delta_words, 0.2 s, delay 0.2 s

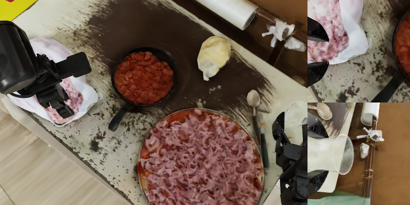R 414 865 293, 25 28 93, 97 0 -26, 60. L -258 848 329, 10 99 3, 40 -1 -92, 39. Camera 913, 0 93 37, 100 0 0

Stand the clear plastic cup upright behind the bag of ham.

R left 40 up 27 near 9 ccw 8 close 2 L right 117 up 29 near 22 tipaway 1 close 2
